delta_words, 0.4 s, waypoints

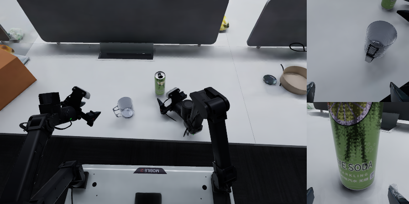R 44 803 571, -58 15 80, 81 0 59, 87. L -287 653 405, 41 65 63, 84 -1 -54, 88. Camera 833, -2 83 55, 100 3 0

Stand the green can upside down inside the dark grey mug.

R left 3 up 1 away 15 tipnear 1 ccw 1 close 1 L right 2 up 2 near 1 cw 1
